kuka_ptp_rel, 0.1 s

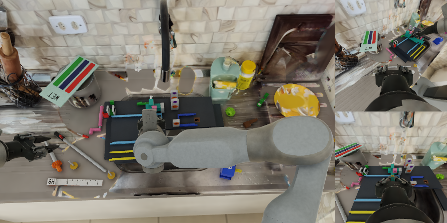R joints -141 -70 91 107 143 10 64, 576 -20 101, 71 2 -70, 1 -100 -1, 16. L joints 60 18 -15 -114 -85 38 23, 460 303 158, 46 -40 -79, -64 -76 1, 42. Camera 126 -62 952, 48 -2 -88, -4 -100 0

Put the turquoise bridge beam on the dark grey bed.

R: PTP_REL {A1 0.02, A2 -0.03, A3 -0.02, A4 0.01, A5 -0.01, A6 -0.05, A7 0.01}
R: GRIP(32.7)
L: GRIP(43.6)
